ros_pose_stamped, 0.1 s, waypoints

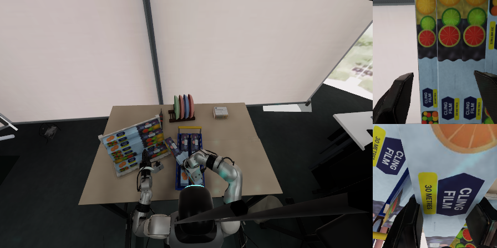R 292 26 164, 30 18 -94, -53 85 -1, 37. L 357 246 188, 99 12 -3, -3 0 -100, 61. Camera -87 48 1020, 62 -3 -79, -3 -100 2
right_pose: {position: {x: 0.2917, y: 0.0258, z: 0.1640}, orientation: {x: -0.273, y: 0.946, z: 0.047, w: 0.171}}
right_gripper: {position: 0.0368}
left_pose: {position: {x: 0.3567, y: 0.2457, z: 0.1882}, orientation: {x: -0.535, y: 0.478, z: -0.461, w: 0.523}}
left_gripper: {position: 0.0610}

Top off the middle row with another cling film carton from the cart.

right_pose: {position: {x: 0.2910, y: 0.0415, z: 0.1659}, orientation: {x: -0.350, y: 0.919, z: 0.063, w: 0.169}}
right_gripper: {position: 0.0263}
left_pose: {position: {x: 0.3231, y: 0.2085, z: 0.1812}, orientation: {x: -0.464, y: 0.539, z: -0.530, w: 0.462}}
left_gripper: {position: 0.0620}
